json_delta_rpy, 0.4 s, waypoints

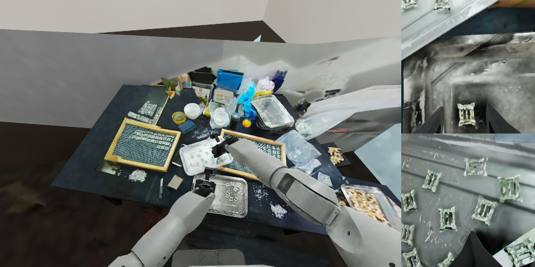R 675 -28 38, 26 44 -86, 57 -79 -23, 0. L 467 28 42, 48 -4 -88, -21 -98 -7, 40. Base. Camera 160 62 943, 59 -1 -81, -1 -100 1

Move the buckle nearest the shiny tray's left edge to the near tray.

{"right": {"position": {"x": -2.9, "y": -1.0, "z": -2.9}, "rotation": {"roll": -0.7, "pitch": 0.9, "yaw": -0.1}}, "left": {"position": {"x": 18.3, "y": 11.5, "z": 43.8}, "rotation": {"roll": -3.5, "pitch": -0.1, "yaw": -13.5}, "grip": 0.46}}
